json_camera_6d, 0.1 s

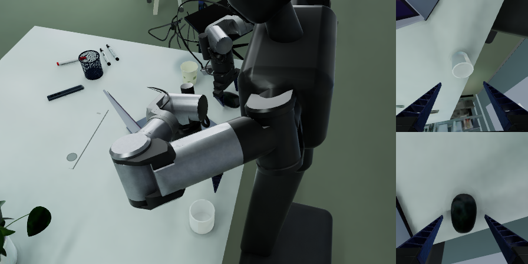R 132 -147 1458, 15 66 74, 60 -66 46, 103. L -3 171 1022, 15 81 56, 99 -10 -13, 103. Camera 1047, 0 -65 -76
{"right": {"position": [0.132, -0.147, 1.458], "rotation": [-0.788, -0.368, 0.494, 0.596, -0.656, 0.463], "gripper": 0.103}, "left": {"position": [-0.003, 0.171, 1.022], "rotation": [0.049, -0.574, 0.818, 0.987, -0.099, -0.128], "gripper": 0.103}}

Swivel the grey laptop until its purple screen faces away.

{"right": {"position": [0.130, -0.156, 1.448], "rotation": [-0.787, -0.368, 0.496, 0.598, -0.656, 0.462], "gripper": 0.103}, "left": {"position": [-0.003, 0.171, 1.022], "rotation": [0.048, -0.573, 0.818, 0.987, -0.100, -0.128], "gripper": 0.103}}
